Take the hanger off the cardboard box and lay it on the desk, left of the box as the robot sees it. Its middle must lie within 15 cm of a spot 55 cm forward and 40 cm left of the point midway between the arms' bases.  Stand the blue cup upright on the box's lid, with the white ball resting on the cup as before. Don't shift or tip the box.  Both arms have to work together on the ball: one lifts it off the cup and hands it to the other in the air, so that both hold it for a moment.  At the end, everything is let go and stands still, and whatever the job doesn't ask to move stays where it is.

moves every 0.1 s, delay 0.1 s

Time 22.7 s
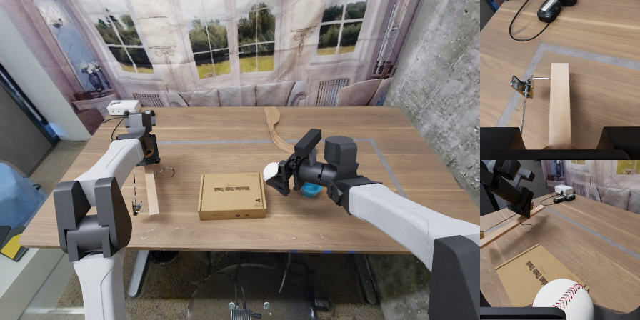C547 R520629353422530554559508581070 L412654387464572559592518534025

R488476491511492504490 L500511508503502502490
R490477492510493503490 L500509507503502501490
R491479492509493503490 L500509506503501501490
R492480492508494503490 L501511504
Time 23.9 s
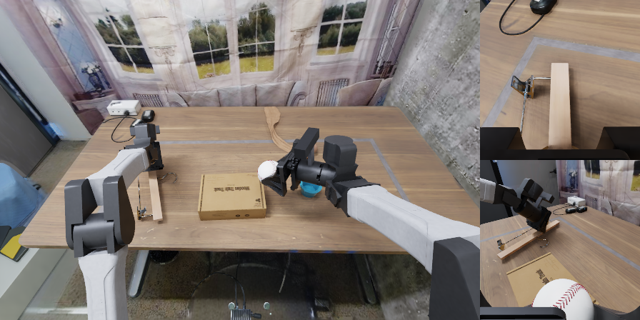C547 R516625351416524549552504586070 L412662389464570561592518534025

R499491499504499501490 L501502500
L501502500
R501504500 L501502500
R501505500
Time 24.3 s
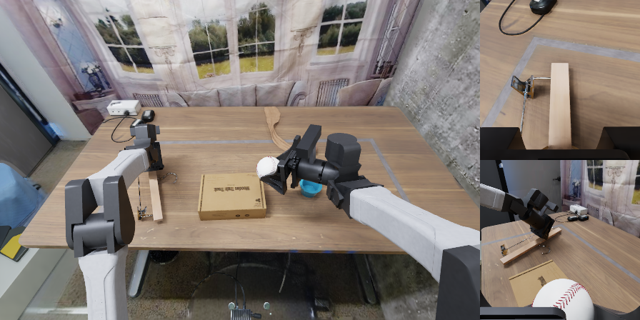C547 R516621350416521549550500586070 L412662389464570561592518534025

R501504500
R501502501
R501502501
R501502501
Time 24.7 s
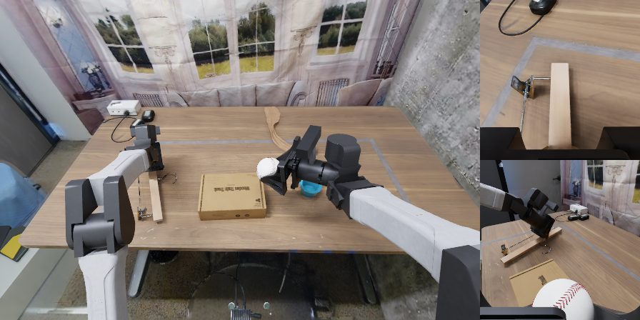C547 R516622350416521549550500586070 L412662389464570562592518534025

R501502501
R501502501
R501502501
R501502501 L501500499499501500522
R501502501 L501500499499501500522
R501502501 L501500499499500500518
R501502501
